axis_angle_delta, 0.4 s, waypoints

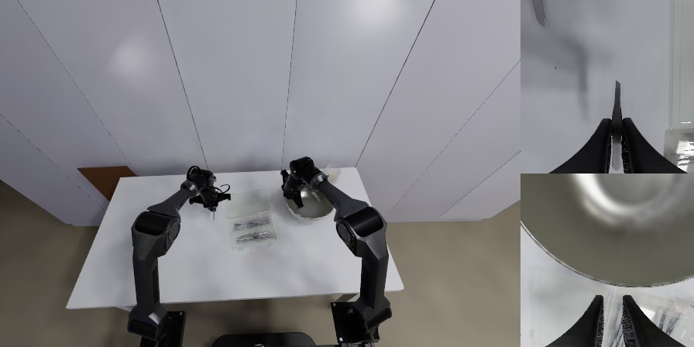R 411 -125 136, 13 11 -98, -93 -31 -16, 13. L 413 183 71, -1 1 -100, 8 -100 -1, 6. Camera -85 -7 913, 62 -1 -78, -4 -100 -1

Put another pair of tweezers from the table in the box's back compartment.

right position: 1.6 -5.6 1.6; rotation: -0.60 -0.63 0.49 4.2; gripper: 1.2
left position: -1.6 -2.9 0.8; rotation: -0.21 0.03 0.98 19.4; gripper: 0.0
